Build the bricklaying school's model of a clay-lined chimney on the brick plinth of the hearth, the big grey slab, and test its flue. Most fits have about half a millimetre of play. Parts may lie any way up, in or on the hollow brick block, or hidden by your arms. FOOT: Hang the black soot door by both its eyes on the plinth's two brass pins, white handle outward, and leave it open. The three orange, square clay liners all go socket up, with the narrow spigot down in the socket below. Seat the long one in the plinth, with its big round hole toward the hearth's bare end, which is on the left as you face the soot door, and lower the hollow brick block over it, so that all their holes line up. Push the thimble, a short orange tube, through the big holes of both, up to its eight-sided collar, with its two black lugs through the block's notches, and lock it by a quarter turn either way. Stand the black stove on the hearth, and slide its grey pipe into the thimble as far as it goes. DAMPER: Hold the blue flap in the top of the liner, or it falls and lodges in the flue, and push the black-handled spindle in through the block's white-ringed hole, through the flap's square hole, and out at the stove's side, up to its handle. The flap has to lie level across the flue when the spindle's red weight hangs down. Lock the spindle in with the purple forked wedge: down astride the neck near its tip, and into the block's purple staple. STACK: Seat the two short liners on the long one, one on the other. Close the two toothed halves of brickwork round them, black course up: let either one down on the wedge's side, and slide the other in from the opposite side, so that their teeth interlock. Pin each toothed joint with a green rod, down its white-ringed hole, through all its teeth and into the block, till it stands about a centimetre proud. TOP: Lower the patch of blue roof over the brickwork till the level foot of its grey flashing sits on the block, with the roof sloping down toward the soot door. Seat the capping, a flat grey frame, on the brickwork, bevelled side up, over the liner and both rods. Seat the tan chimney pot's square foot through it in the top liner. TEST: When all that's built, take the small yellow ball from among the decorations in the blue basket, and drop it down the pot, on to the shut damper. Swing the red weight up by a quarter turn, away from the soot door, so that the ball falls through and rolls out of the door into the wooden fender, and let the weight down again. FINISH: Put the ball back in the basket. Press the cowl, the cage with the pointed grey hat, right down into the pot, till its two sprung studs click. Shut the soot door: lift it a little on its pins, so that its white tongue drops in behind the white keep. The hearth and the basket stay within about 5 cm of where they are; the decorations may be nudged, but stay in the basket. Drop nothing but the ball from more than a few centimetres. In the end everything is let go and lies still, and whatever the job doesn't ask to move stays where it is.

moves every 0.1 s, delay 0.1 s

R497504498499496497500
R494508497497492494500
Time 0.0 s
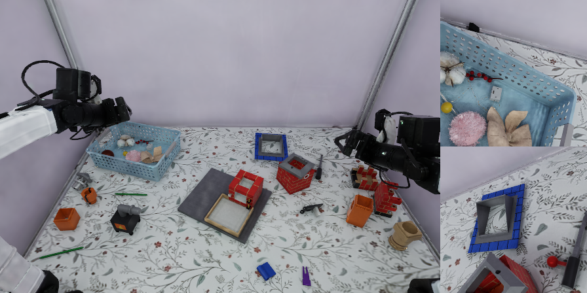C540 R590617386473546585588547503094 L424608412511556582596471507093

R489512497495487489500
R485514498494483486500
R483510501495480484500
R481503504496478483500
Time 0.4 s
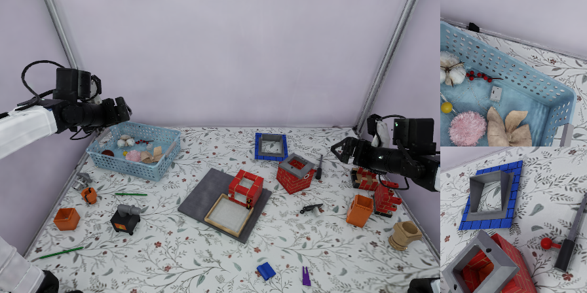C540 R588623385470554579592540508094 L424608412511556582596471507093

R479502504496476483500
R478503503496476483500
R479506502495476483500
R480507501494476483500
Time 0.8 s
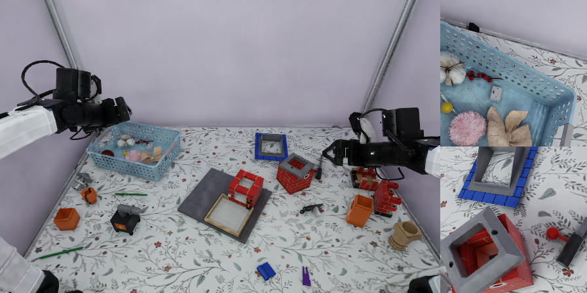C540 R583626387464564568593526525094 L424608412511556582596471507093

R480506502494475483500
R481506501494475483500
R481507500494475483500
R481508499493475483500
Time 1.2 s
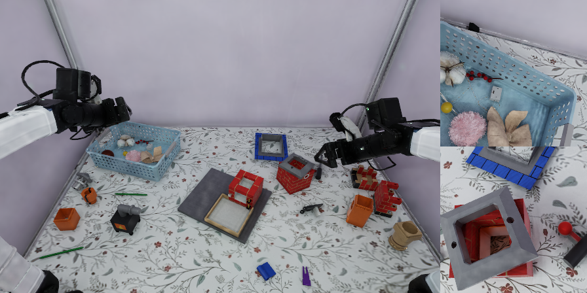C540 R578629388461574555589514543094 L424608412511556582596471507093

R481507500493476483500
R483506501494478484500
R489504499496484487500
R492502499497488490500
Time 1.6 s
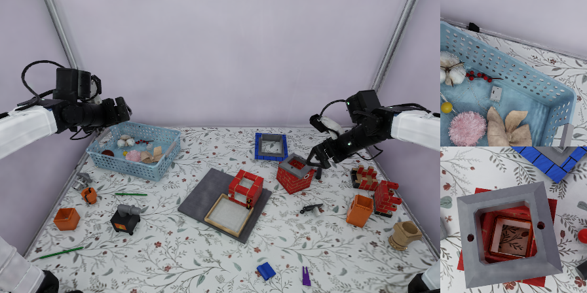C540 R572632390461582541579506561094 L424608412511556582596471507093

R494500500498491493500
R493498504499492494500
R492497506500492495500
R492497506500494496500
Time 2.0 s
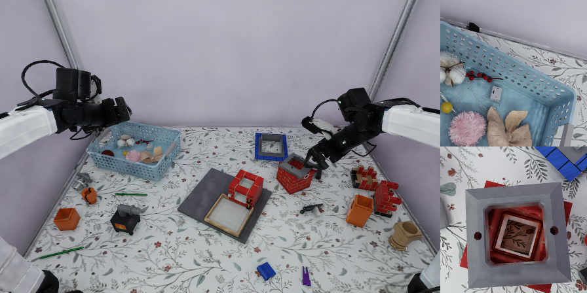C540 R570633390463586536573503568094 L424608412511556582596471507093

R492495506501495497500
R493495505501496498500
R495495504501497498500
R497495503
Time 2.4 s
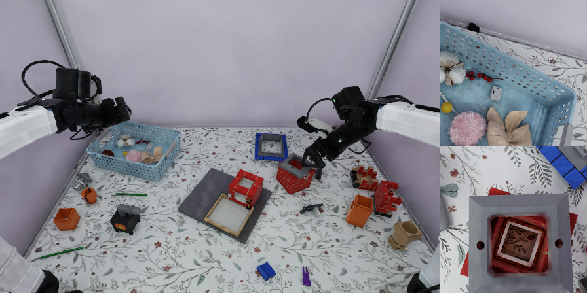C540 R568634392463586534571502571094 L424608412511556582596471507093

R498495502
R498495501
R498495502
R498495502
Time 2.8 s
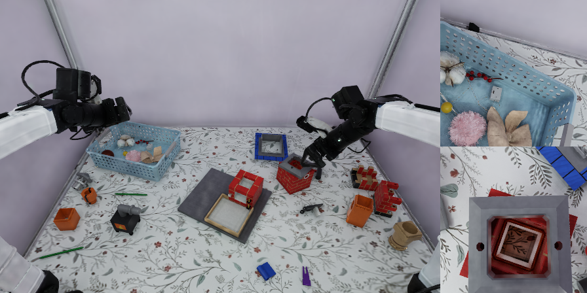C540 R568633392464587534570501571094 L424608412511556582596471507093

R499498500
R500500499
hold
hold
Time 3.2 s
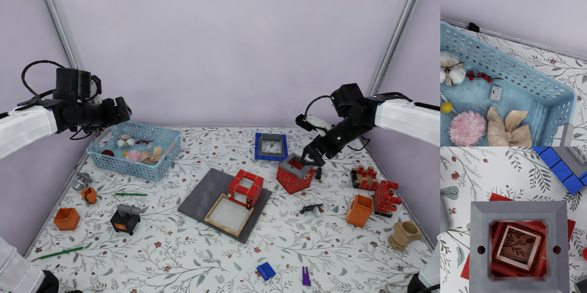C540 R567632392464587534569500572094 L424608412511556582596471507093

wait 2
R498501503501501501500
R498502507
R496507509502501501500
R494511511
R492512513503502501500
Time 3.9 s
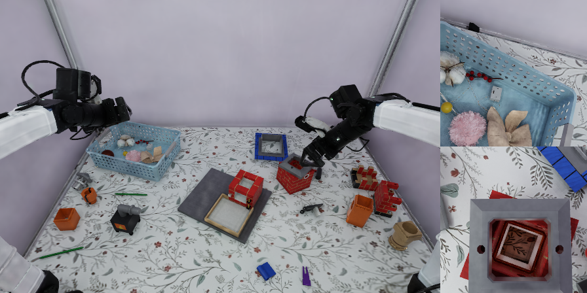C540 R567634393464587533569501572094 L424608412511556582596471507093

R492514512503502501500
R492517512502502501500
R494518510501503501500
R496516508501503501500
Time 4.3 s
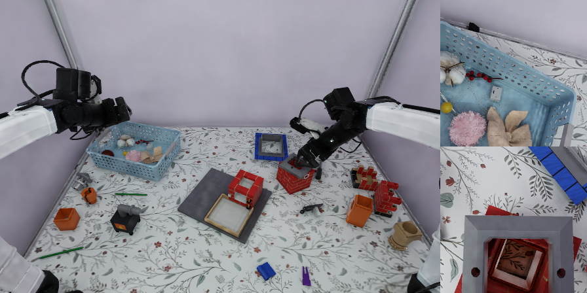C540 R565637396464587535568499573094 L424608412511556582596471507093

R497515505500503501500
R497513504500503501500
R497514503500503501500
R497515502499503501500
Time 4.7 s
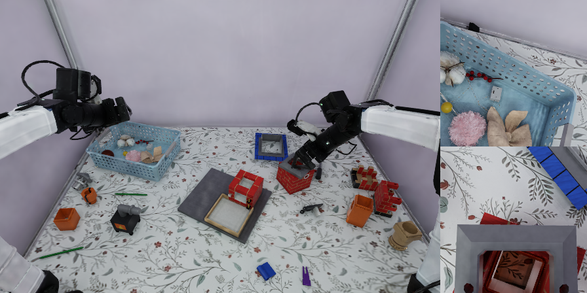C540 R564640397465587535568498573094 L424608412511556582596471507093

R498515501499503501500
R498514501498503501500
R499512500499503501500
R500509500499503501500
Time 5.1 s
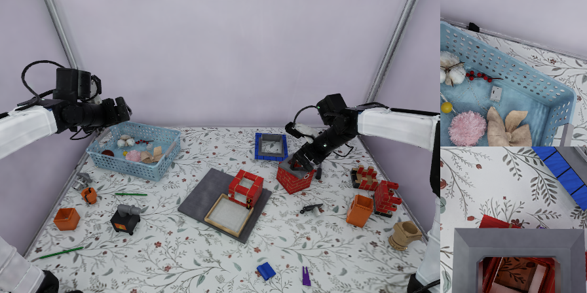C540 R563643397465587534569499573094 L424608412511556582596471507093

R500507500
R500506501
R500506500
R500506500
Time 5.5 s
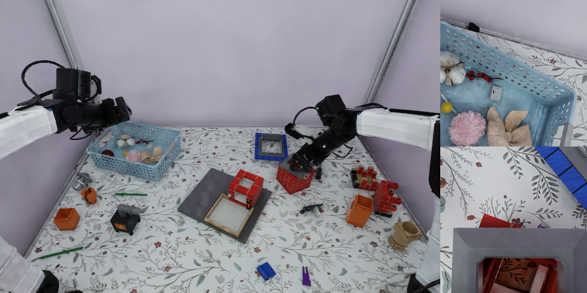C540 R563643397465587534569499573094 L424608412511556582596471507093

R500505500
R500503500
hold
hold
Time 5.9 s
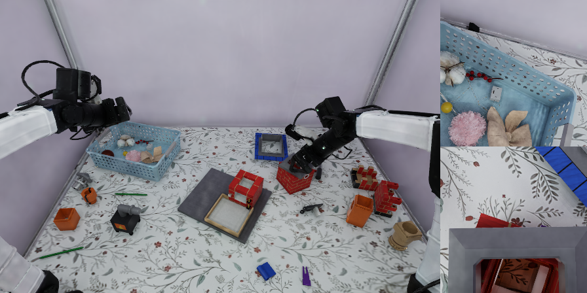C540 R563644397465587535570500571094 L424608412511556582596471507093

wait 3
R500500501
R499500502
R499502503
R498503503
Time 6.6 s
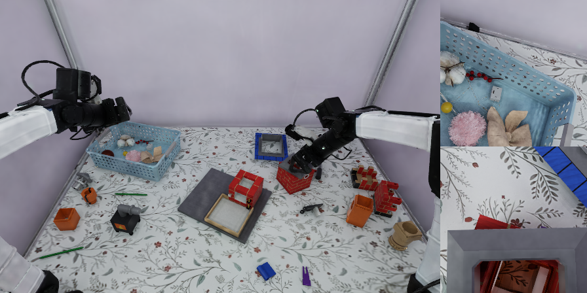C540 R563645397465587535571500571094 L424608412511556582596471507093

R498503504501500500500
R497502506
R497503506
R497505505
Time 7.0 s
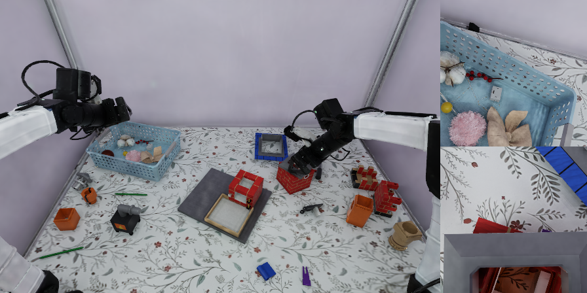C540 R562646398465587535571500571094 L424608412511556582596471507093

R498505503
R498505502
R499503501
R499502501
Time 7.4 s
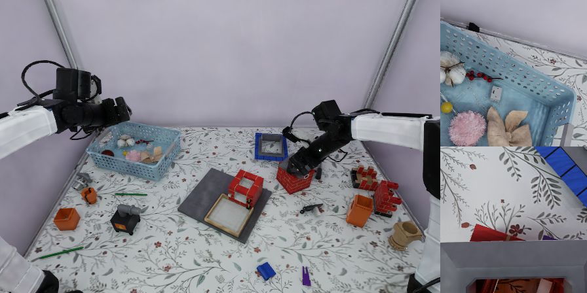C540 R561648399465587535571500571094 L424608412511556582596471507093

hold
hold
hold
R500501501500500500477
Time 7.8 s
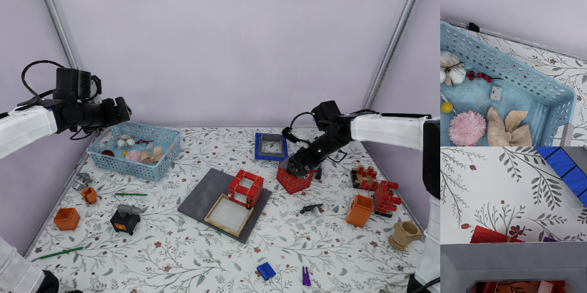C540 R561648399465587535571500571094 L424608412511556582596471507093

R500501501500500500477
R500500500499500500485
R500500500499500500488
R500500500499500500488
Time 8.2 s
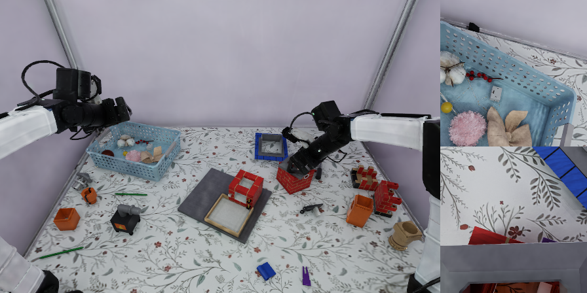C540 R561648399465587535571499571084 L424608412511556582596471507093

R500500500499500500488
R501499497498500500490
R502498493496500499490
R502491491495500499490
R503485489495501499490
R501473483496502499490
R498462478498503500490
R493451466500503500490
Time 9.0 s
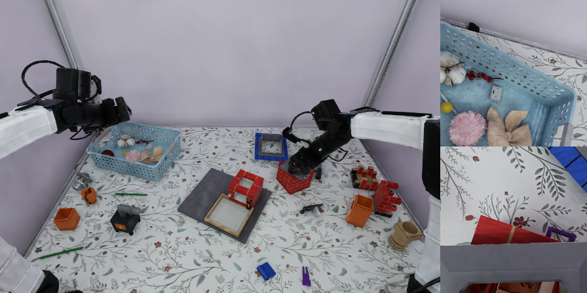C540 R562647397467589531571502570084 L424608412511556582596471507093

R489440456503504501490
R486439455507503503490
R486450454508504503490
R491467460506504502490
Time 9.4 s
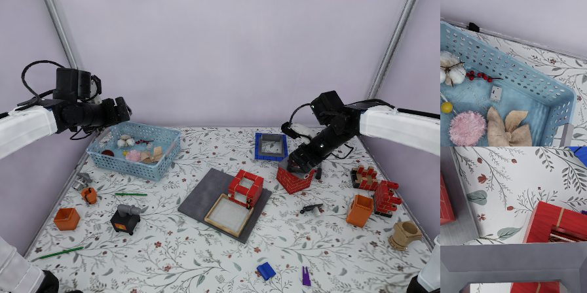C540 R556634386466588533572501570084 L424608412511556582596471507093

R490485461505504502490
R489494462506503503490
R490495468507503504490
R488497475509502506490
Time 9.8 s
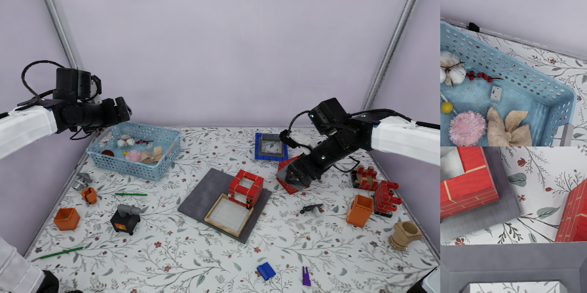C540 R552633371466588533572501569084 L424608412511556582596471507093

R487501482510502507490
R488506483509502506490
R488512484509502506490
R487514488509502506490
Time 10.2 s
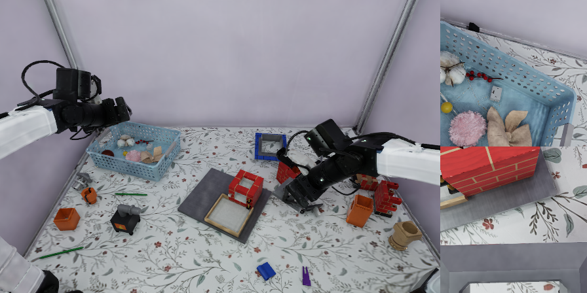C540 R549640361465587534571502570084 L424608412511556582596471507093

R489511493510502506490
R490513495509502506490
R490514497509501507490
R491512499509501506490
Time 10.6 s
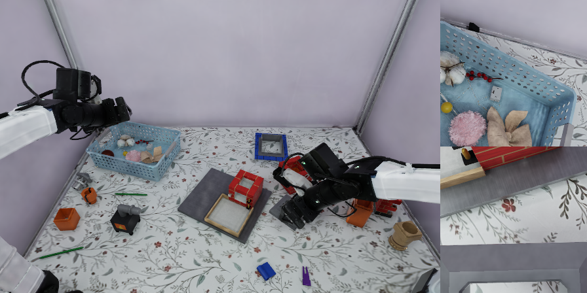C540 R547650354465587534571501571084 L424608412511556582596471507093

R492514498508501505490
R492514499507501505490
R494515499506501504490
R497515500504501502490
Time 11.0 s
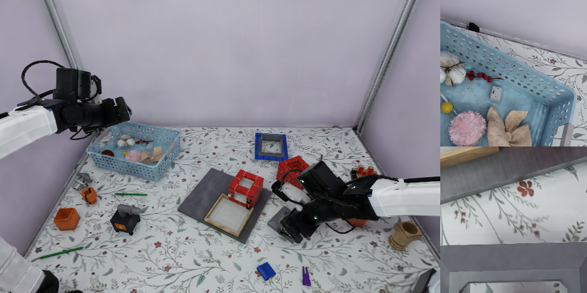C540 R546659349463586534570501571084 L424608412511556582596471507093

R497511503504501502490
R497507504505500502490
R498504504505500502490
R498503504504500502490
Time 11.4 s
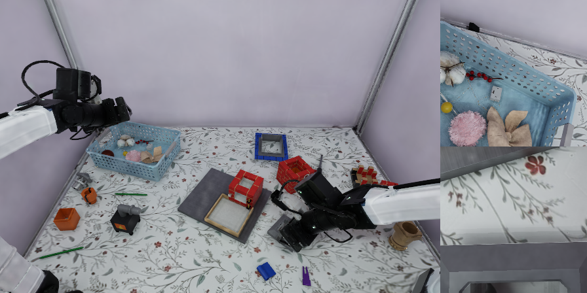C540 R546665348464587533570501572084 L424608412511556582596471507093

R498502505504501502490
R499503505504501501490
R500503504503501501490
R501502503503501501490
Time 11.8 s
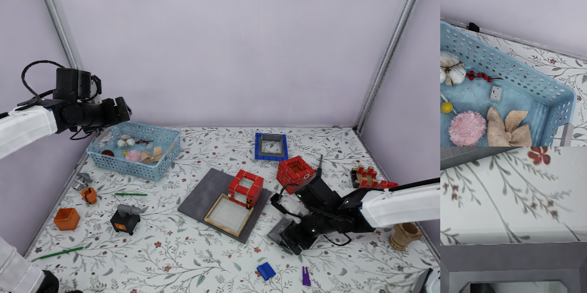C540 R547667347465588533570501572084 L424608412511556582596471507093

R501502503503501501490
R501501502
R502501502
R502500501
